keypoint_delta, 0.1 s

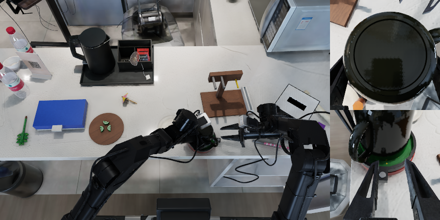R 229 842 357, -91 41 10, 11 0 99, 31. L 146 842 357, 68 65 34, 44 0 -90, 83. Camera 918, 0 88 48, 100 0 0

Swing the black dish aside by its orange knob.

R500500500500500505499500496 L498463498486494539522494466
